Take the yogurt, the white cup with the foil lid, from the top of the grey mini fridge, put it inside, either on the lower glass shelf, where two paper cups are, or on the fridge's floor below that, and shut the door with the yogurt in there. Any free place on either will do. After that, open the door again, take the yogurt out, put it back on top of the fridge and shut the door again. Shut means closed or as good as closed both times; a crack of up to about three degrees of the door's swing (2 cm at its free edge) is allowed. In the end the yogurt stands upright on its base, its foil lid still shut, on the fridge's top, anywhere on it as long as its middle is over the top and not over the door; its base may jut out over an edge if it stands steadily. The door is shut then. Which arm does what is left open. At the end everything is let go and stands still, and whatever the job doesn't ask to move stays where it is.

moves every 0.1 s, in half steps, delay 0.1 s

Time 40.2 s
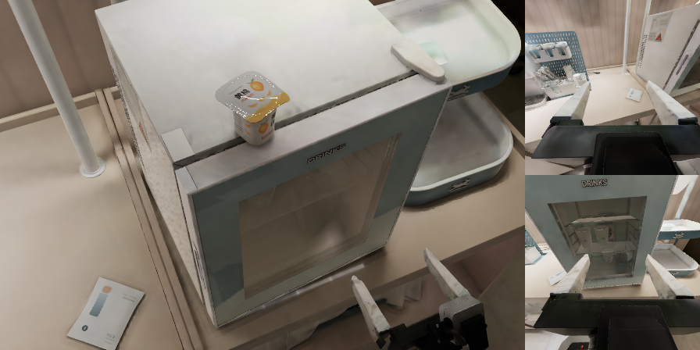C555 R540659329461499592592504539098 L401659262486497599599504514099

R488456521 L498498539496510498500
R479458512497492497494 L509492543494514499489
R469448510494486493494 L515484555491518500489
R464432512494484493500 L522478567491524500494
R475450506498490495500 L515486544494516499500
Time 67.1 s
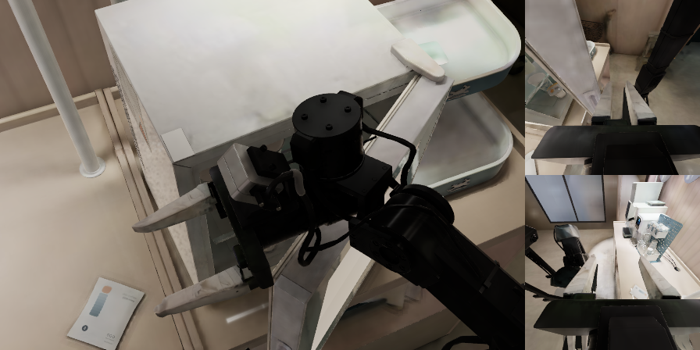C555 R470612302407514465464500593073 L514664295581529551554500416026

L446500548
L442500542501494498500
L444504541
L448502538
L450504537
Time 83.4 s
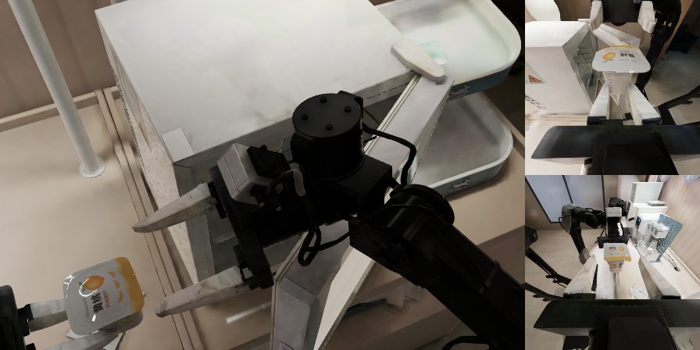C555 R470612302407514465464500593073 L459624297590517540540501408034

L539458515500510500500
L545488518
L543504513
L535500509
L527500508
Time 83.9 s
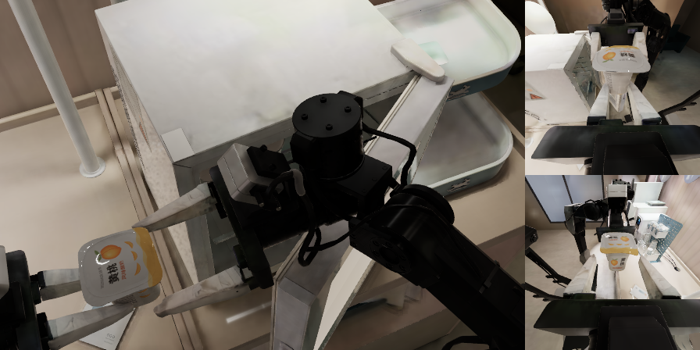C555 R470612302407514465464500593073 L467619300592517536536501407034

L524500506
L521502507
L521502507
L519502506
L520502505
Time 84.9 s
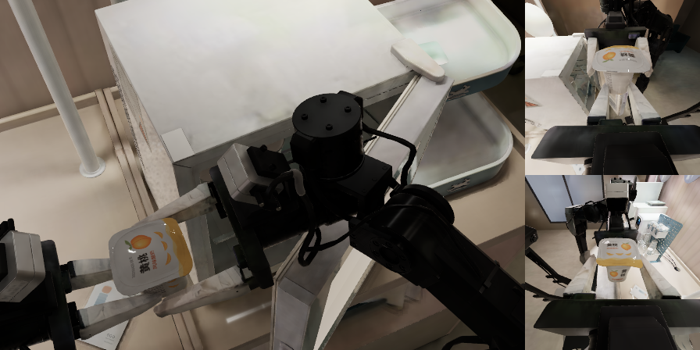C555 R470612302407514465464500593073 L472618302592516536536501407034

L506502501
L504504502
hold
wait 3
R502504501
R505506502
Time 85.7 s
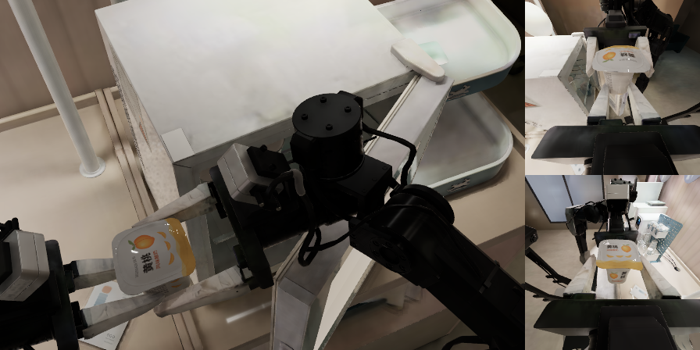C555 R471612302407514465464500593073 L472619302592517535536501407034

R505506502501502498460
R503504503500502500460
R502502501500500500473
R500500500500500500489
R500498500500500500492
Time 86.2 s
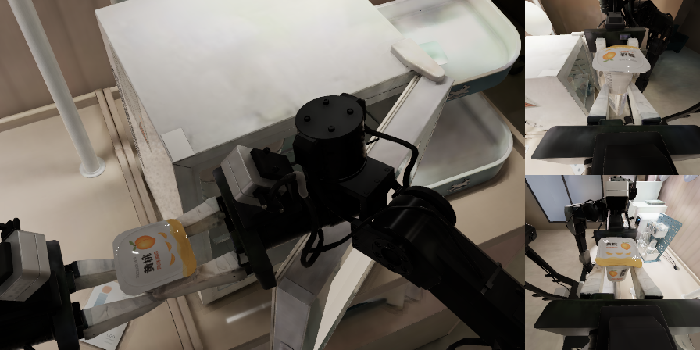C555 R471613302407514465465500594041 L472619302592517535535501407034

R500500500498500499492
R500502500498500499492 L498498499500500500536
L498498499500500500536
L498500499500500500523
L498502499500500500505
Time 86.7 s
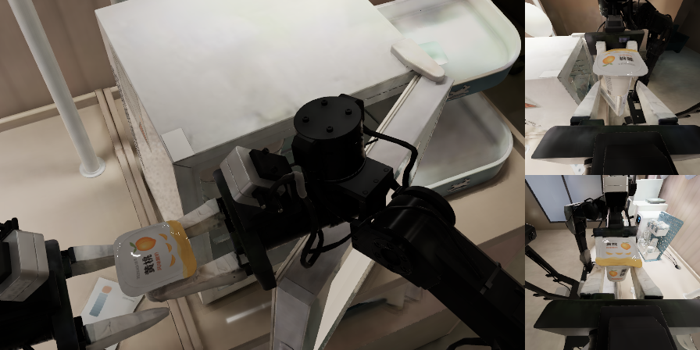C555 R471614302407515465465501594041 L472618302592517535535501407068

L473510488
L448520479
R513496515 L469538477497496503491
R525492527 L505556478496492505491
R526490534 L528558477496494505495
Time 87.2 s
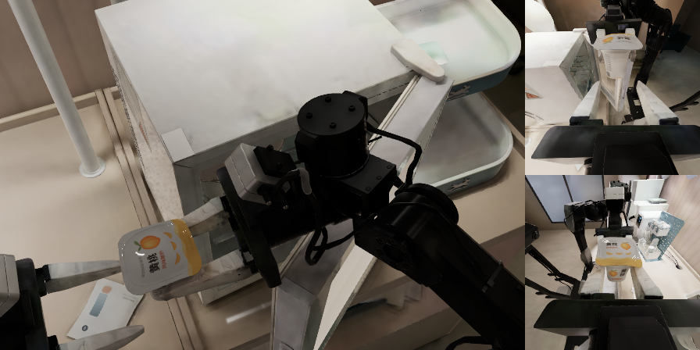C555 R474613304408514465464501593041 L467624299591518538538502408061

R516496542500512500490 L540558479496496505490
R509498552500520500490 L550552481497496503490
R510500555500520500490 L558554478497498503495
R508500536500514500490 L540540483
R503502537501514498490 L540540485497500503490
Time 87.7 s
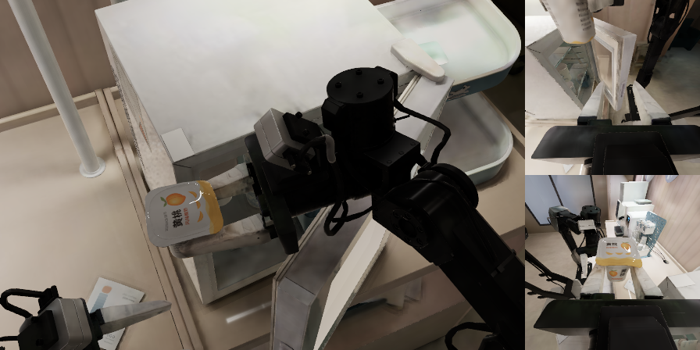C555 R477612315404514476476500597041 L478637295589521541542501409051

R504502544501518498490 L545544487498494505490
R505502553500522500490 L558554478496496505494
R503500537500514500490 L541538481
R504500535500514500490 L540540485498500504490
R506502545500518500490 L547548488498494505490
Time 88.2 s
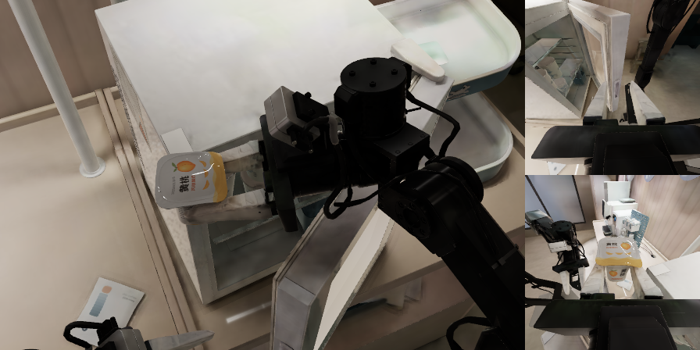C555 R478612324402515489489501599040 L487644293585523547548502412037

R507502553502520501490 L561560481495496506494
R504502535500514500490 L542546484496500505500
R502504538498516499490 L546536486497500503493
R504502550500520500490 L556534488497498503494
R506502555500522500490 L566538479497500503500
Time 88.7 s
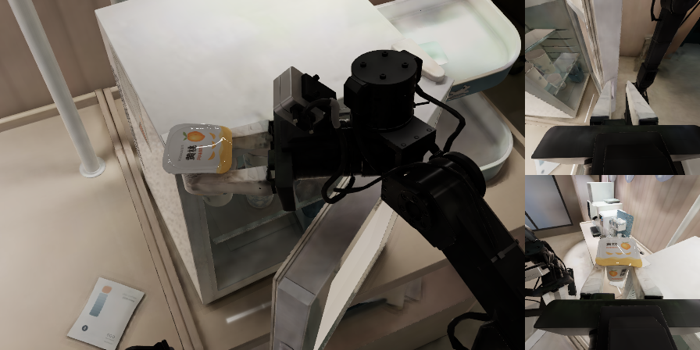C555 R480612334401514505505500600040 L499654290583527550551501414026

R508504561498524499490 L571530488
R508502565500526500490 L576512492
R506500551502520501490 L561502497
R507498553502520501490 L545502518
R509500568500528500490 L537504545
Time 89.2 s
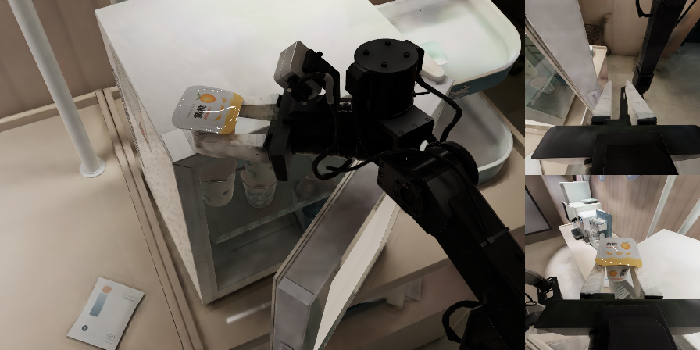C555 R481613348404515524525501597040 L513657290583528549551501414026

R506498549500520500490 L524506539
R504500544500516500490 L483508538
R508498556500522500490 L451504541
R507496552502520501490 L445498543500494500500
R504514530502512501490 L439500547502490501500
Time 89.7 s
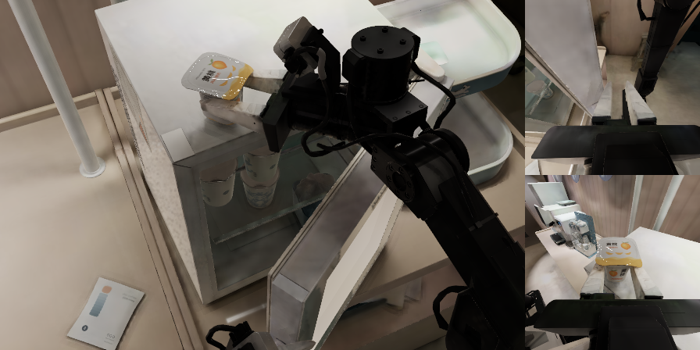C555 R483613361410515542543501590040 L511657299583528548551499414025

R502530516500506500490 L438502545
R502534510498504499490 L444502543
R502518505 L444502547499494502500
R504506502 L445504550
L448502547
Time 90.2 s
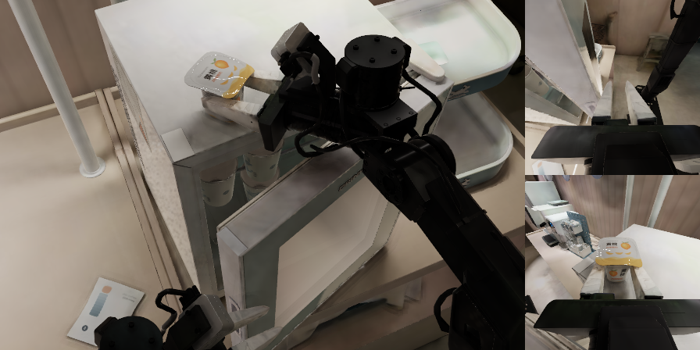C555 R483617364412514545545500589040 L498657309581528551553501415025

L449504554498494499500
L453504556
L457504553
L472504533500496500500
L477504527
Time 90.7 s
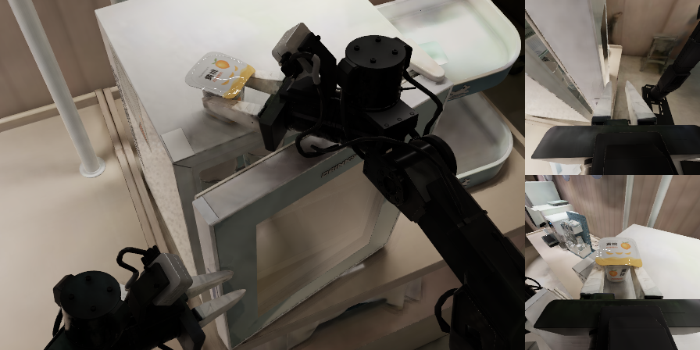C555 R484617364412514545545500589040 L488657319580528553555500416025

L480502526
L478502530499496502500
L482506525
L488504517
L489504515
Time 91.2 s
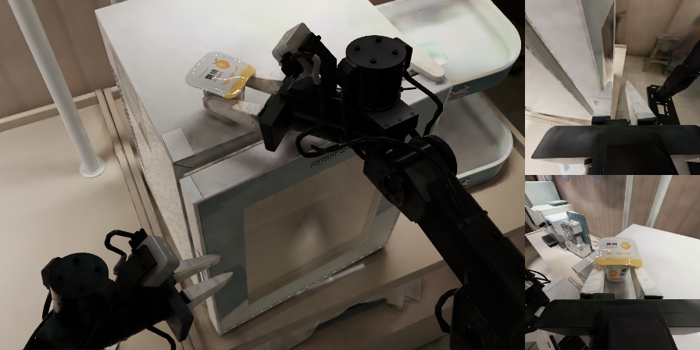C555 R484617364412514545545500589040 L485657324579528554556501417025

L489504515
L488502517
L488504517
L490504513
L491504509
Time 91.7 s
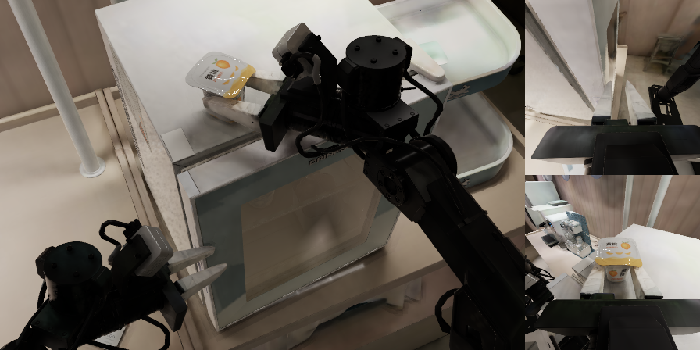C555 R484617364412514545545500589040 L483657327579528554556501417025

L496504505
L497502503
L497502501
L497504501
L499504502
L499504502
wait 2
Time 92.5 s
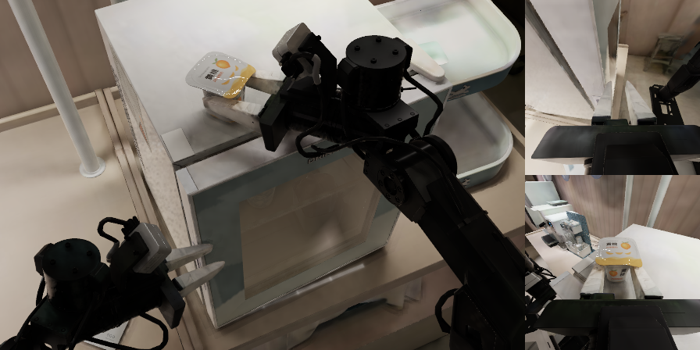C555 R484617364412514545545500589040 L483657328579529554556500417025

hold
R500500500500500500532 L489496491
R503500499500500500532 L479494479
R501500498500500500521 L469488471
L466482467
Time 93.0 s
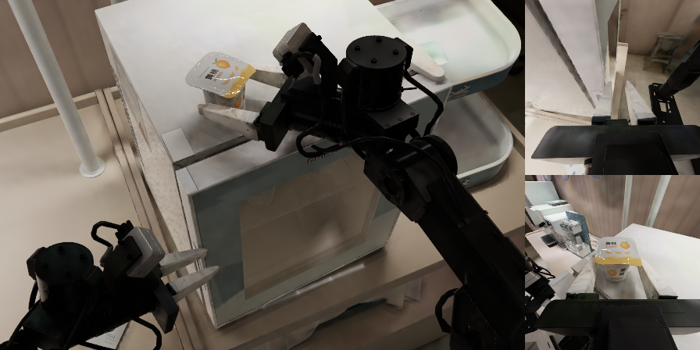C555 R484617364412514545546500589070 L479658325579530554556500417025

R524494486 L463466459503496499500
R547490473 L463454455503494499500
R540488479 L477462468
R540482479 L482470477
R542486479 L483482479497496501500
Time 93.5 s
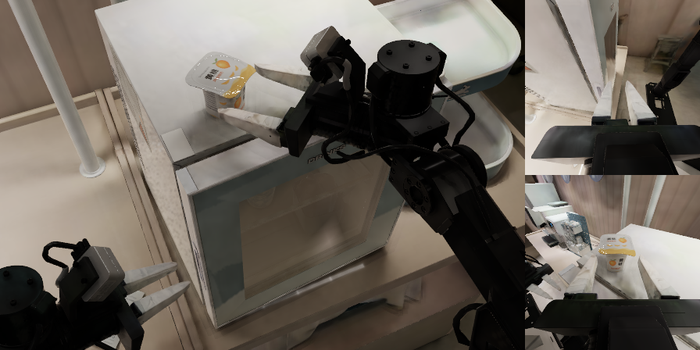C555 R491615360412514545545500589071 L472649317578528556558501419025

R546484481 L481480478
R532482483 L489476482
R524480486 L494486493
R520482489 L499496497
R519482491
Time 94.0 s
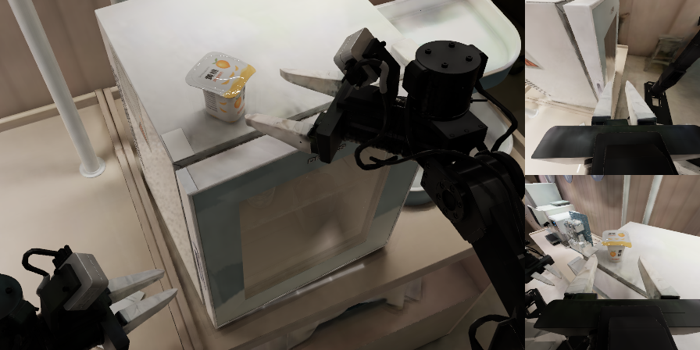C555 R499612357412515545546501589071 L470646314577529557559501420025

R517482492
R514486493
R511488494
R511488494
R512486492
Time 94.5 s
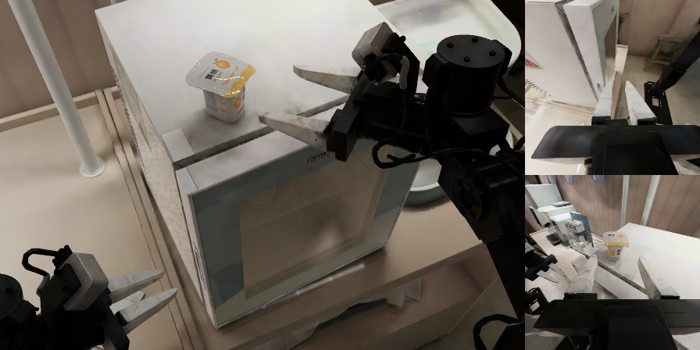C555 R502609355412515545546501589071 L470646314577529557559501420025

R509488495
R503492497
hold
hold
hold
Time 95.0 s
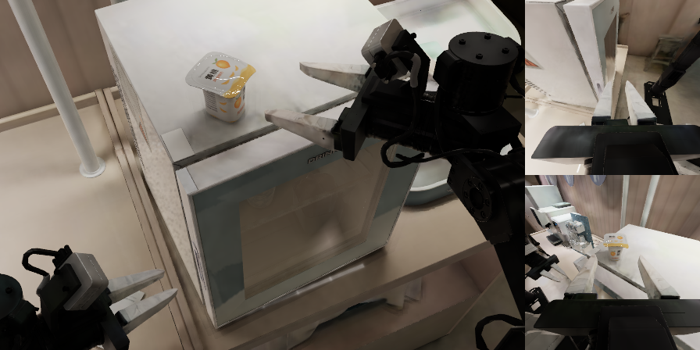C555 R504608354412514546546501589071 L470646314577529557559501420025

hold
hold
hold
hold
hold
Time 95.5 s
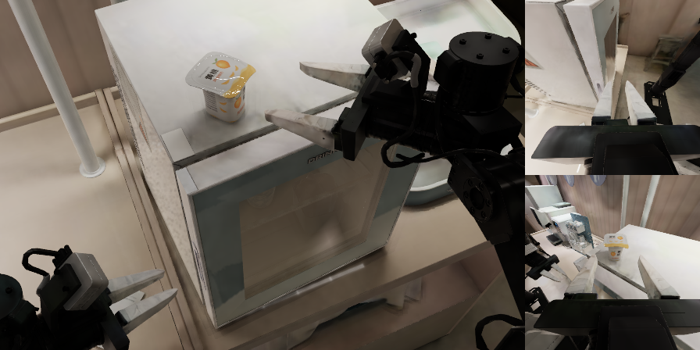C555 R504608354412514545546501589071 L470646314577529557559501420025

hold
hold
hold
hold
hold
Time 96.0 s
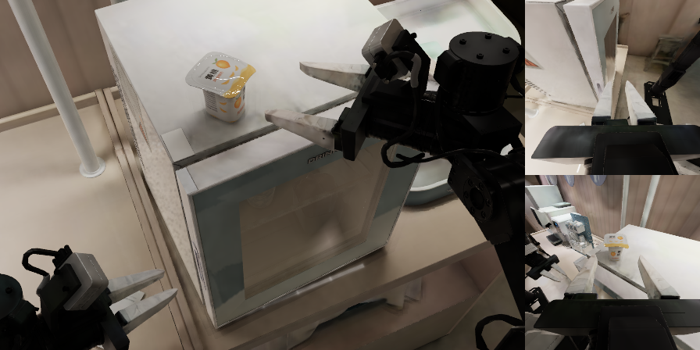C555 R504608354412514545546501589071 L470646314577529557559501420025

done
